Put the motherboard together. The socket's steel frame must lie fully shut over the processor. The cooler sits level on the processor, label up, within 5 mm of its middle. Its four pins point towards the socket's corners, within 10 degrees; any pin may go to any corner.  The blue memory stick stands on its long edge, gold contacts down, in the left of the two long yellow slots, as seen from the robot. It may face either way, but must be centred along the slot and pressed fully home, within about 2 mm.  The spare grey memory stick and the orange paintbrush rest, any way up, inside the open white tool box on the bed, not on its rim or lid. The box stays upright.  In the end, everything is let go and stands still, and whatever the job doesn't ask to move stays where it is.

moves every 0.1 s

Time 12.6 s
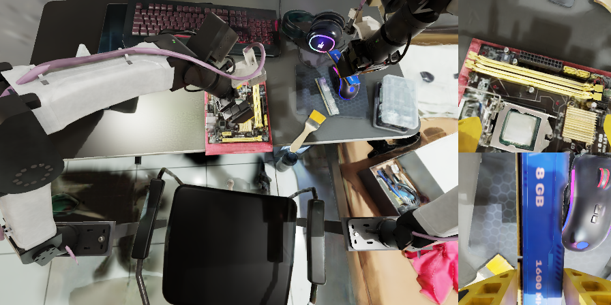C573 R576612339492599511597505525033 L510623325561579510529489405093

R462477468503523497490 L511444477542498508488
R463478468504523497490 L511441483551497508485
R464479468504523497490 L509446487554496509491
R464479468505524497490 L506457489555494510487
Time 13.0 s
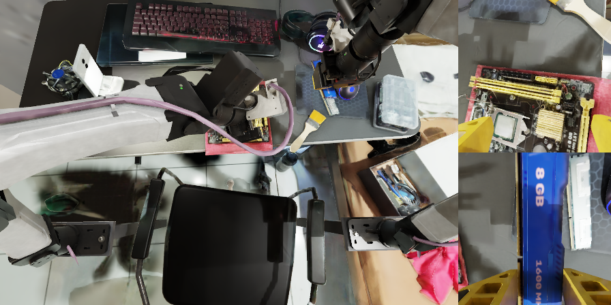C573 R558611327497599511600502507033 L516614309553575539522532408073

R464479468506524497490 L504464490555493511491
R465479468507524498490 L504464488557492510486
R466479468508524498490 L504460487558492509490
R467479469509524499490 L506454485559492508486
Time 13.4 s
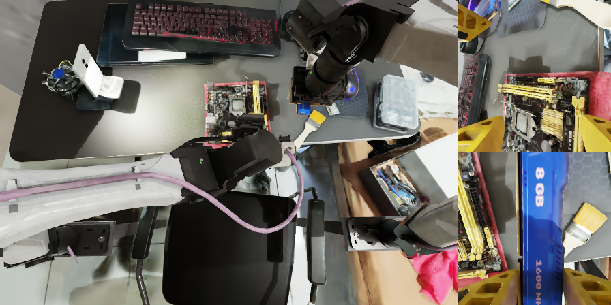C573 R544610317502599513600499492033 L519615299545560566511570430057

R467478471510524499490 L506453484559491507491
R470477476511522500490 L505459485555490506488
R473478482511521500490 L501469484550489507493
R483482491509517500504 L497472490538489504494
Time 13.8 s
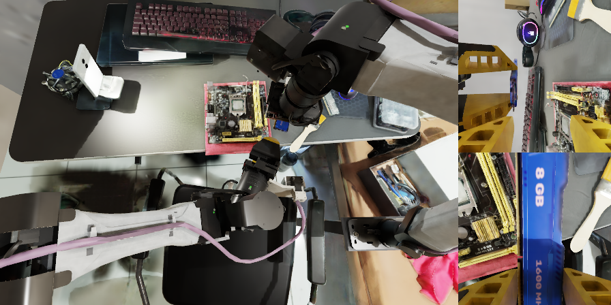C573 R531607305503598518597501476033 L524611289544523587499597475043

R492487496507514499490 L494468494529490500500
R502489502506510498493 L492465501518491496500
R506487505506507498493 L491469504510492494500
R506487506505504498493 L492479504505494496500
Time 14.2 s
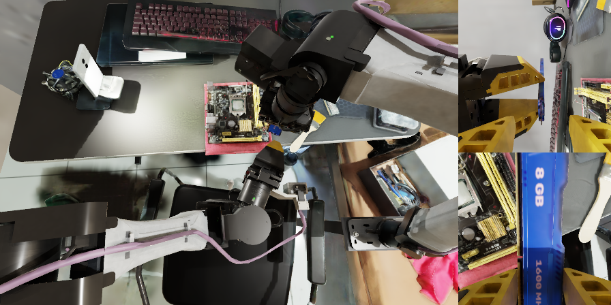C573 R527607303505598520594502466033 L524606287540503592498600498041

R505487505505502498490 L494486503503495497500
R505487505504501498490 L495490502502496498500
R505487505504501498490 L495491502501496498500
R504489504504500498490 L496493502501497498500
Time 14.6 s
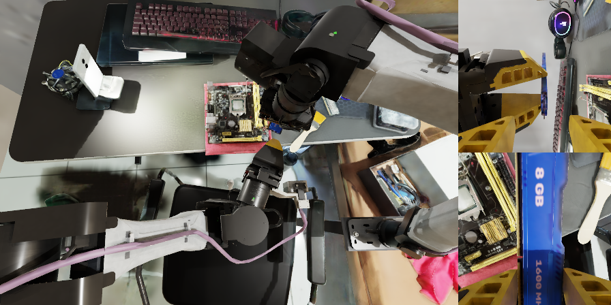C573 R528606304506597523594502465033 L523604288538501593498600500041

R504493503503500498504 L498494501
R503496501 L499495500
R501497500501500500490 L500496500
R500497500 L501497500
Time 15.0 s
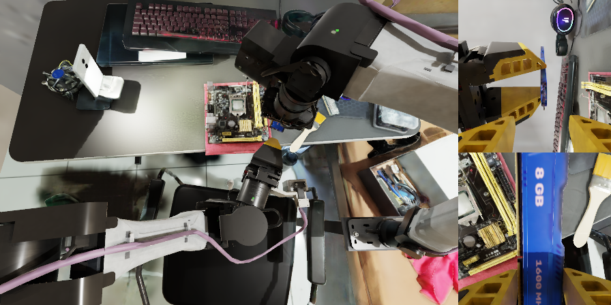C573 R529605304508597524593501464033 L522604288536500593499600500041

R499498500 L501497500
R499498500500500501504 L501497500
R499498500500500501490 L501498500
R499498500500500501493 L501498500
